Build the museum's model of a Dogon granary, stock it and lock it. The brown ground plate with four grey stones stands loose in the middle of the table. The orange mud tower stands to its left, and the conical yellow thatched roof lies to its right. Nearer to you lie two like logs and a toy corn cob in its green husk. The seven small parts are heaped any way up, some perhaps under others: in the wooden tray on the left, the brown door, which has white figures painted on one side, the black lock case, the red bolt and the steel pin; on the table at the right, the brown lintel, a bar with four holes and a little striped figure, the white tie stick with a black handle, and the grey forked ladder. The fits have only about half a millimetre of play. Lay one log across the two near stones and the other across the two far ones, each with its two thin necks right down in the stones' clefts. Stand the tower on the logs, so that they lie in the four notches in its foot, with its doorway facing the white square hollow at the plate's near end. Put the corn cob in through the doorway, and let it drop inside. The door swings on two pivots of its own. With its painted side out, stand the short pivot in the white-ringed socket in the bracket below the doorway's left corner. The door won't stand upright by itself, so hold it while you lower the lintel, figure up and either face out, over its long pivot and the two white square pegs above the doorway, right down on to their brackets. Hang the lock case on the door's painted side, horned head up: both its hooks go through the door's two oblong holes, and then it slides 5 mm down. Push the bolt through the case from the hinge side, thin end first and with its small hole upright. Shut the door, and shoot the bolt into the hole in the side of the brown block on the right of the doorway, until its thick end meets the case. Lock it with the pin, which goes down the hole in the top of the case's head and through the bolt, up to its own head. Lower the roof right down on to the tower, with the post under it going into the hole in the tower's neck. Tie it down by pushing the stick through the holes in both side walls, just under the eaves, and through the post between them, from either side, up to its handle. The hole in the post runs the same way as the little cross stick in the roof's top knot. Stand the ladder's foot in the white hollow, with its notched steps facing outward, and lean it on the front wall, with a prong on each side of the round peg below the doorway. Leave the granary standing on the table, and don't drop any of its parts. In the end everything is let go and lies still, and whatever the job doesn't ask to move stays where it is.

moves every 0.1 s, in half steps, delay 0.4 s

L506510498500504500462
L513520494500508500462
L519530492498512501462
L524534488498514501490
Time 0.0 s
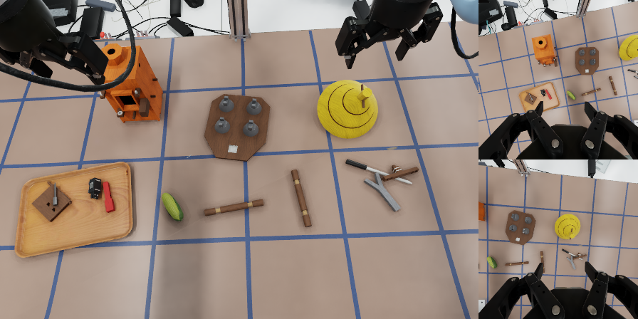C565 R557612353504600507599495510088 L431596335499599511598503482088

L527536488498516501475
L527538488498516501490
L527538488498516501500
L525538487498516501500
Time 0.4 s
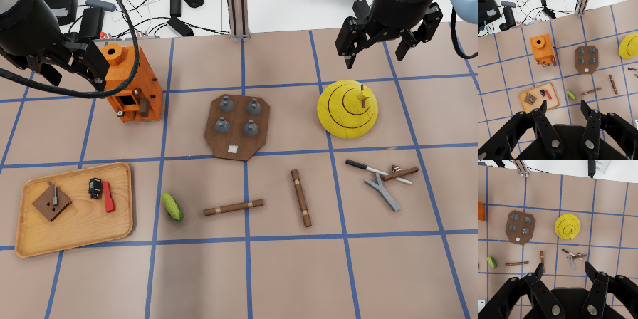C565 R557612353504600507599495510088 L433598335499599510598503480068

L525538487498516501500
L525540487500516500500
L527540485500516500500
L528540487500516500500
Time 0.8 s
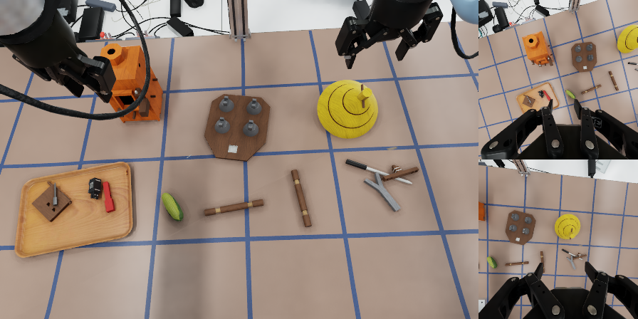C565 R557612353504600507599495510088 L436603334499600510596503473050

L528540487498516501500
L528540487498516501500
L528540487498516501500
L527540488498516501500
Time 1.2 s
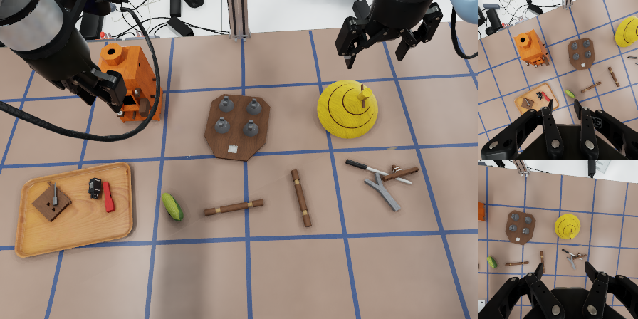C565 R557612353504600507599495510088 L439607332500600509594503467050

L527540488498516501500
L527542488498516501500
L527542488498516501500
L527542488498516501500
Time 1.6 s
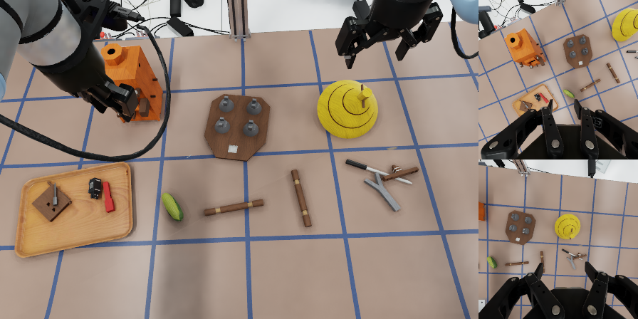C565 R557612353504600507599495510088 L442612331500600509592503461050

L527542488498516501500
L527544488498516501500
L525544487498516501500
L525542487498516501500
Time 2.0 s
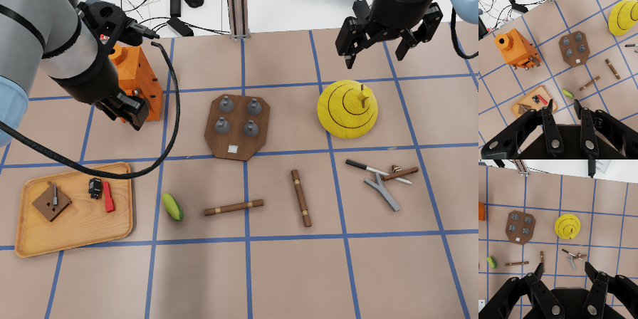C565 R557612353504600507599495510088 L445617329500600508589504455050

L525542487498518501500
L527542488497518500500
L527542488497518500500
L527542488497516500500
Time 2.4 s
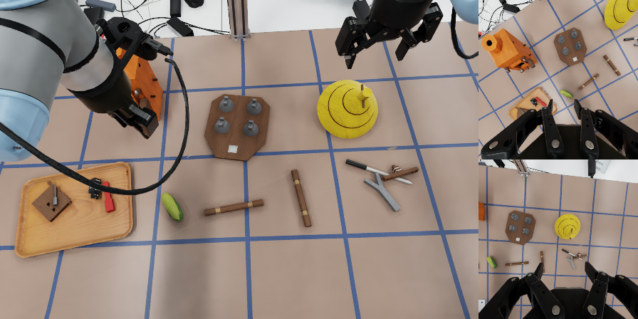C565 R557612353504600507599495510088 L448622328500600508586504449050

L527544488498516501500
L527544488498516501500
L527544488498516501500
L527542488498516501500
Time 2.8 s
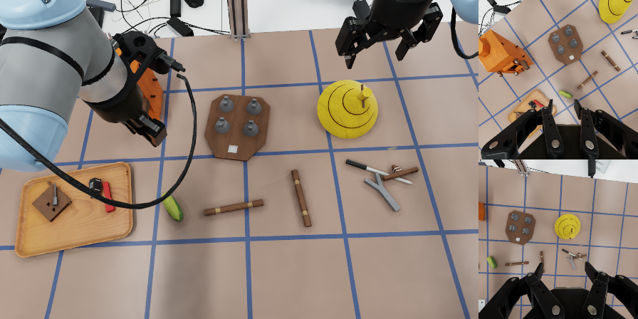C565 R557612353504600507599495510088 L451626326500600507582504443050

L527542488498518501500
L527542488498518501500
L527542488498518501500
L527542488498518501500
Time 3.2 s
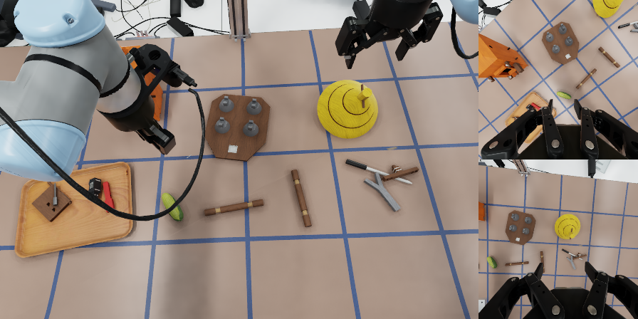C565 R557612353504600507599495510088 L455631325501600506578503438050

L525542487498516501500
L525542487498516501500
L525542487498516501500
L527542488497516500500
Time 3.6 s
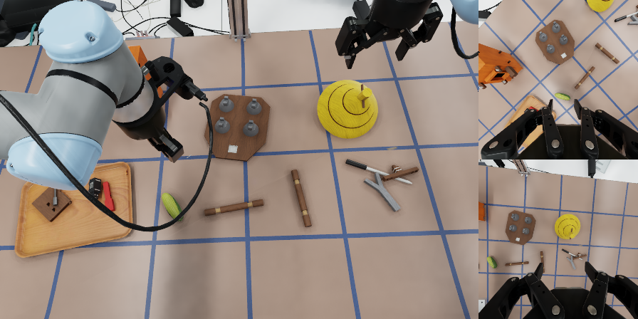C565 R557612353504600507599495510088 L458636324501600506573503432050

L527542488497516500500
L527542488497518500500
L528542487498518501500
L528542487498518501500
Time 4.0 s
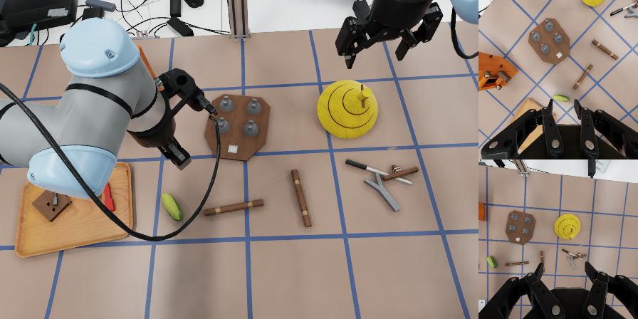C565 R557612353504600507599495510088 L461641322501600505569503427050

L528544487500518500500
L527544488498516501500
L525544487498516501500
L525542487498516501500
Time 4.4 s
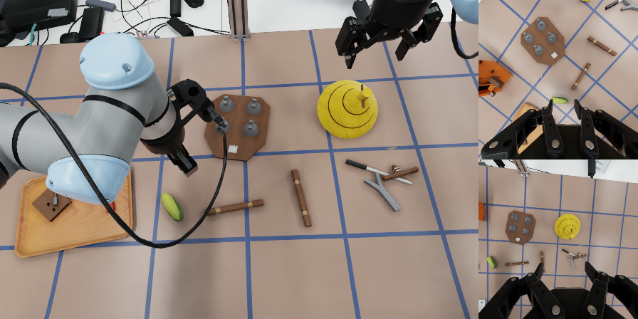C565 R557612353504600507599495510088 L464646321501600504563503423050

L525542487498516501500
L527542488498518501500
L527542488498518501500
L527542488497518500500
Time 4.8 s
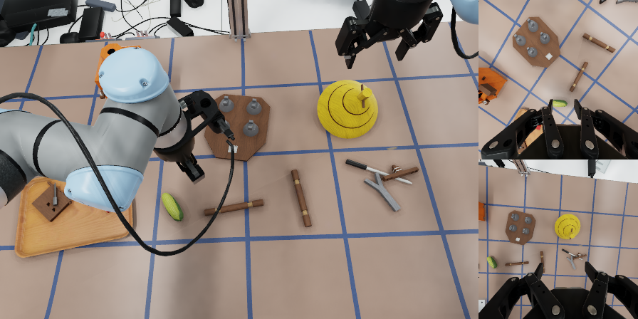C565 R557612353504600507599495510088 L467651320501600504558503419050

L527542488497516500500
L525542487497516500500
L528542487500516500500
L527542485500516500500
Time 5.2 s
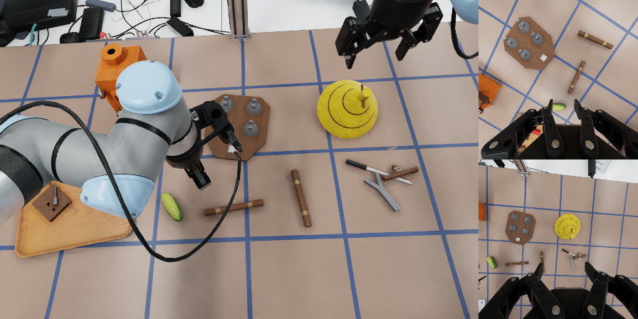C565 R557612353504600507599495510088 L470656318501600503552502415050

L528542487500516500500
L525542487498518501500
L527542488498518501500
L525542487498518501500
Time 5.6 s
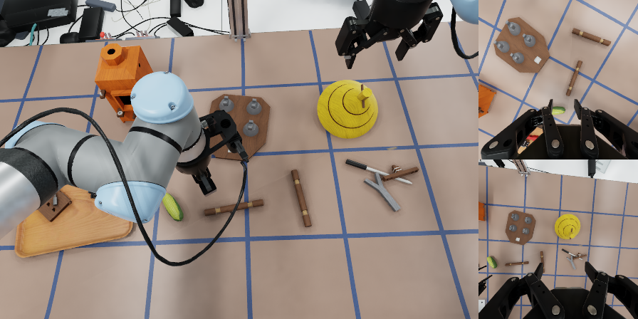C565 R557612353504600507599495510088 L473661317501600502546502411050

L525542487498516501500
L525542487498516501500
L527542488498516501500
L527542488497516500500
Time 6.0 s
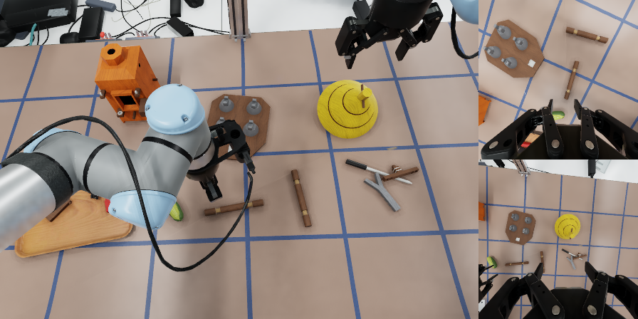C565 R557612353504600507599495510088 L477665315501600502540502408050

L521532490497512500500
L518530490497512500500
L518528490498512501500
L518528490500512500500
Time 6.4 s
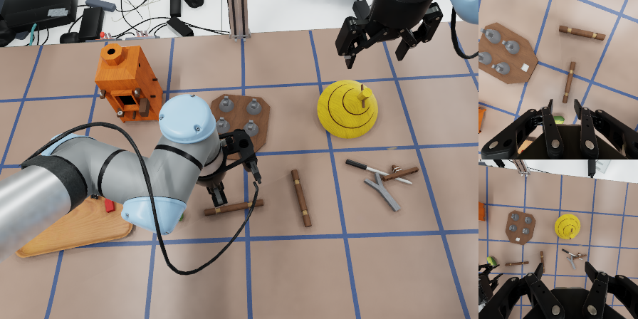C565 R557612353504600507599495510088 L480670314500600502534501406050

L518528490500510500500
L516528492500510500500
L514526491500508500500
L512524493498508501500
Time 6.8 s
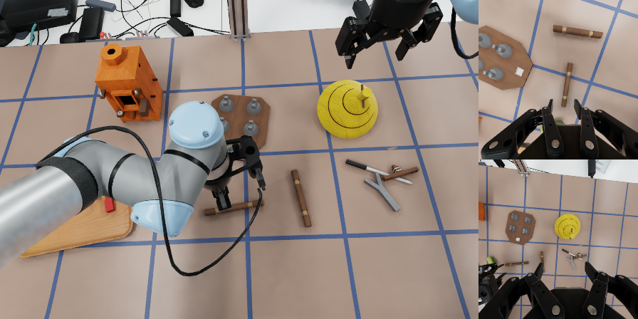C565 R557612353504600507599495510088 L482674313500600501529500404050

L512522493498508501500
L510520494498508501500
L509518495500506500500
L509514495500506500500
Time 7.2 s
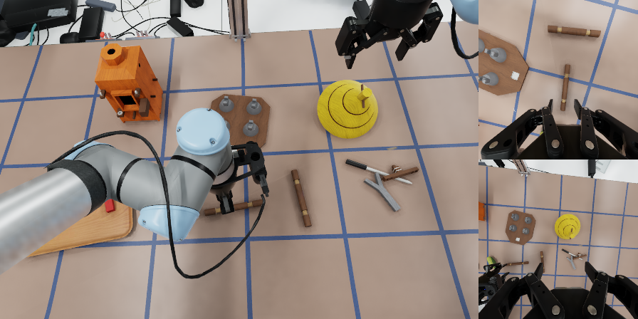C565 R557612353504600507599495510088 L484677312500600501525501403050

L507514496
L507512496
L506512495500504500500
L506510495
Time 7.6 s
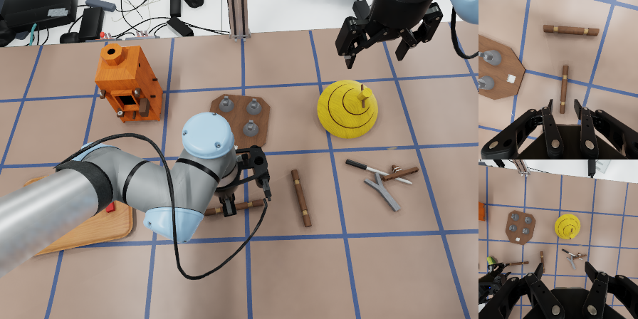C565 R557612353504600507599495510088 L485679311500600500522500402050

L505510496498504501500
L505510496
L505510496
L506508498500504500500
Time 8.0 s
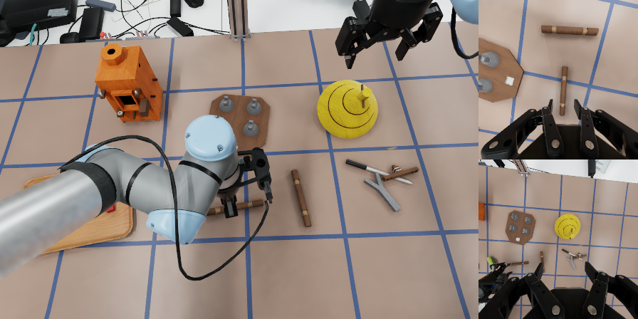C565 R557612353504600507599495510088 L486681311500600500520500402050

L504508499
L504506499
L504508499500504500500
L505508496
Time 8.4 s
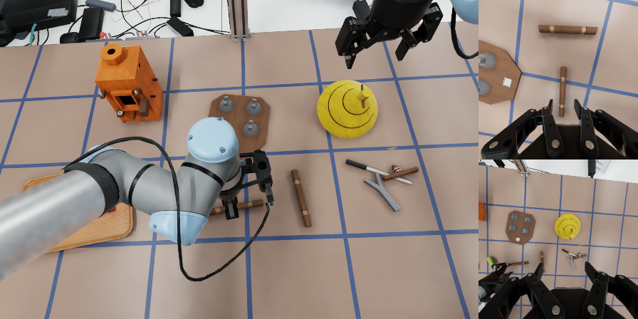C565 R557612353504600507599495510088 L487682310500600500519500402050

L505508496
L505508496
L503506497
L503506497
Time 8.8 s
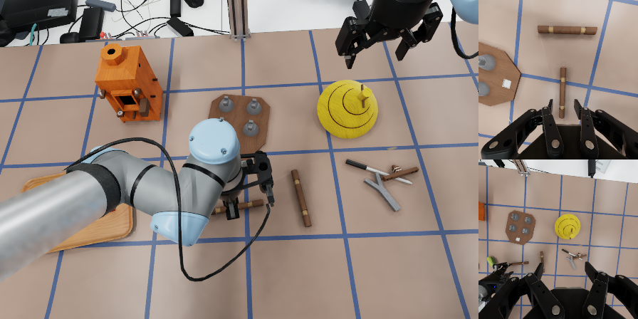C565 R557612353504600507599495510088 L487682310500600500518500402050

L502504499
hold
hold
hold
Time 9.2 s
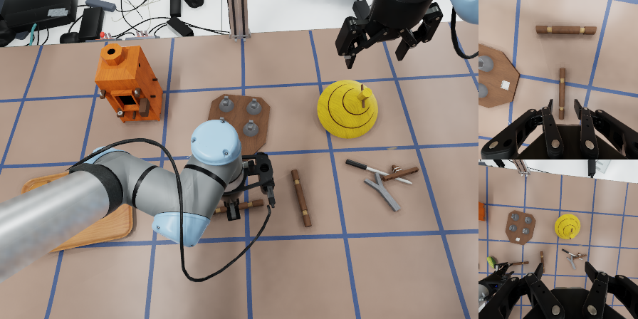C565 R557612353504600507599495510088 L488683310500600500517500401050

L500514500500502500484
L500526500500502500484
L498536501500502500484
L498542501
L500542503498500501495
L498544501
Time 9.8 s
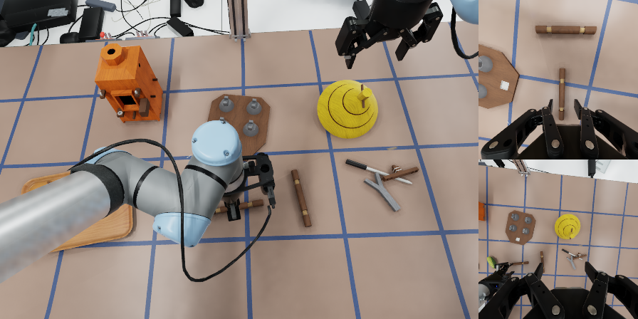C565 R557612353504600507599495510088 L488684310500600500517500401050

L498546501
L498548501
L498540501
L498536501
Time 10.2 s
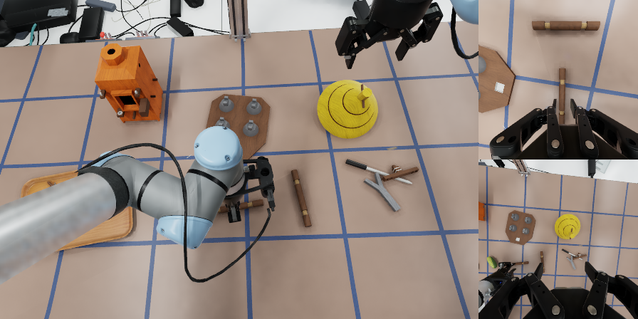C565 R557612353504600507599495510088 L488688310500600500516500401034

L498534501
L498526501
L498518501
L498510501
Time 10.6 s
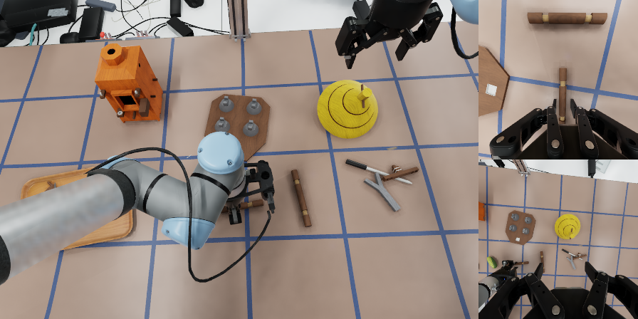C565 R557612353504600507599495510088 L488694310500600499516500401034

L498504501
L498502501500500500466
L498500501500500500466
L498498501500500500466
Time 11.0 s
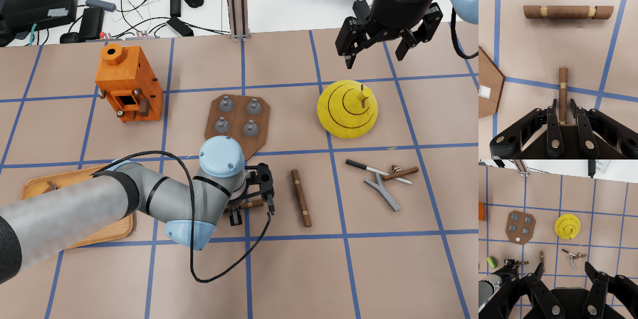C565 R557612353504600507599495510088 L488697310500600499516499401034

hold
L500498500500500500478
L500498500500500500483
L500498500500500500483
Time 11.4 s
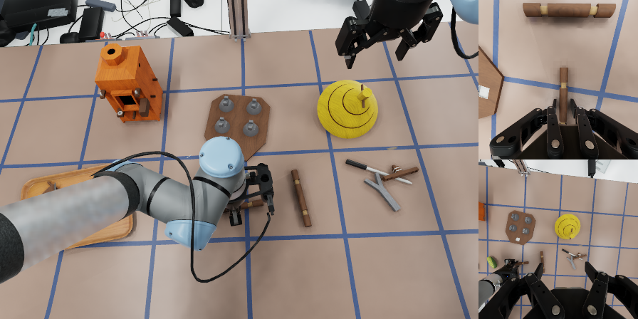C565 R557612353504600507599495510088 L488698310499600499516500401028

L500498500502500499483
hold
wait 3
L502474499
L502450499
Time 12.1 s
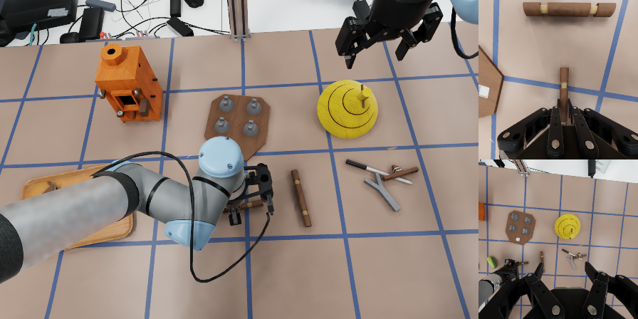C565 R557612353504600507599495510088 L488698310500600499516500401018

L500426500
L501410502
L501426502
L501448502
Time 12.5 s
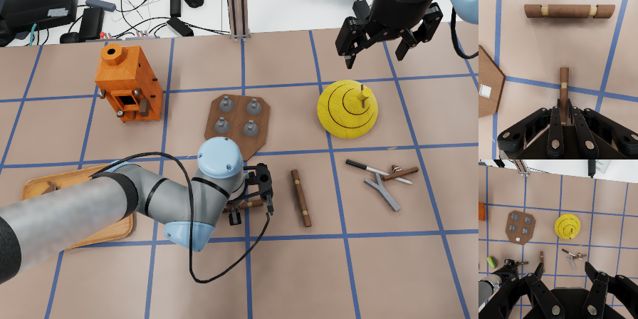C565 R557612353504600507599495510088 L488697310500600500516500401018

L502470499
L502486499
L502494499
hold
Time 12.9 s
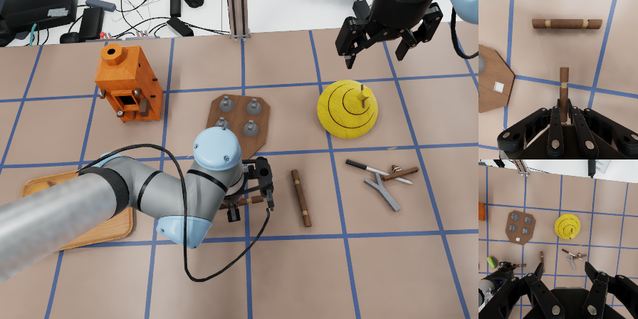C565 R557612353504600507599495510088 L488688310500600500516500401018

hold
L501506502
L500506500
L498506501
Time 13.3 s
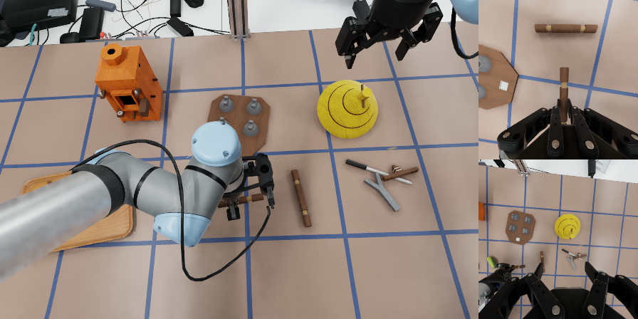C565 R557612353504600507599495510088 L488684310500600500516500401018

L498506501
L500504500
L499502498
hold
hold
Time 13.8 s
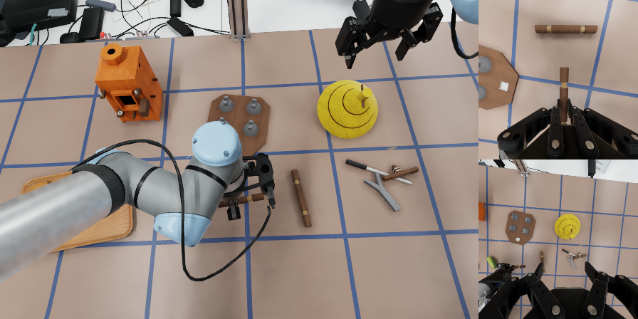C565 R557612353504600507599495510088 L488685311500600500516500401018

hold
R496510495500500500463 L492498509
R494520490500500500462 L487498519
R489530483498500501463 L482496528
R486536480 L480496535
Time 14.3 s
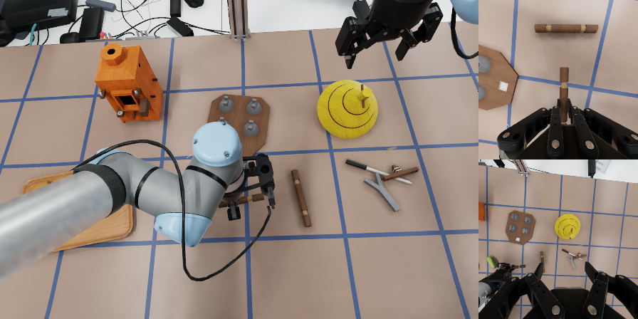C565 R557612353504600507599495510088 L488685310500600500516500401018

R486538477498500501478 L477496538
R485540476500500500493 L477496538
R485540476 L477496540500498500490
R484540477 L477496540
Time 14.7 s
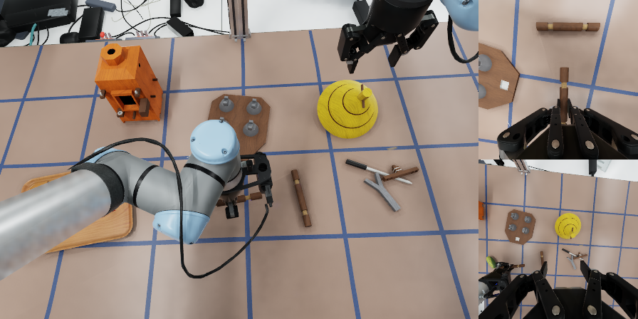C565 R556614352504600506599495510065 L487685312500600500516500401018

R487530482 L482496531
R487530482498500501500 L483496533
R487530482 L484496534
R486534480 L484496537
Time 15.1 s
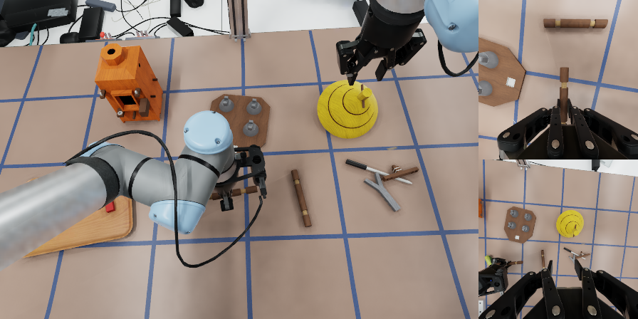C565 R555619349504600506599496510050 L484685316500600500517500401018

R486538480 L484494540
R485540479 L482494541
R485540479 L481494542
R485540479 L482494544
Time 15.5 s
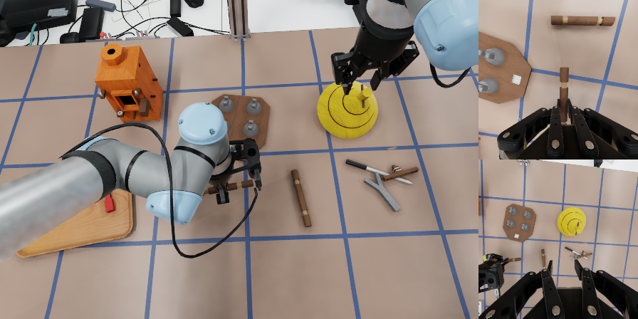C565 R553623347504600506599496510050 L481684320500600500517500401018

R484540477 L482494544
R487530482 L487496534
R487532482498498501500 L487496534
R489532483 L490494535
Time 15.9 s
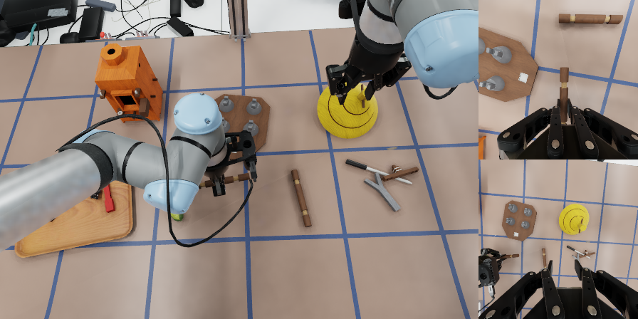C565 R552628344503600505599496511050 L479684324500600500517500401018

R487536482 L488494539
R486538480 L489494543500502500490
R485540479 L489494543
R485540479 L489494546
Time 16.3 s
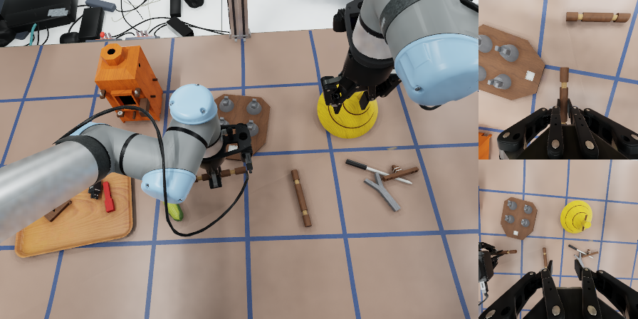C565 R550632342503600505599496511050 L477684329500600500517500401018

R485542479 L489494546
R485542479 L489492546500502500490
R489532483 L491494536
R489532483500500503500 L494494536
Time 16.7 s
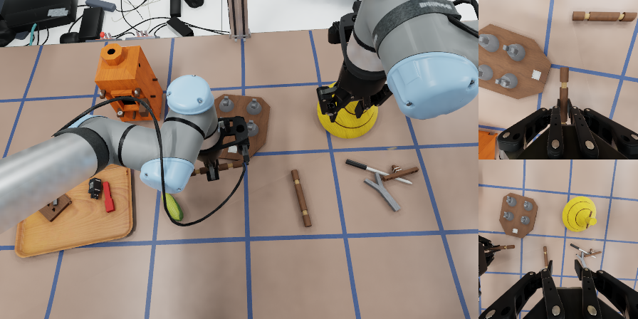C565 R549637340503600504599497511050 L476683333500600500517500401018

R487532482 L494494536500504500490
R485534482 L495494541
R485538482 L495494544
R485540479 L496492545500504500490
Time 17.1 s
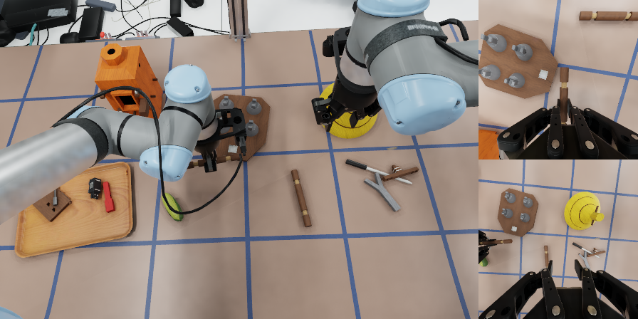C565 R547641338503600504599497511050 L474682338500600499516499401018

R485542479498498501500 L496492548
R485542479 L496492548500504500490
R485544479 L496492548
R489534483 L497494537
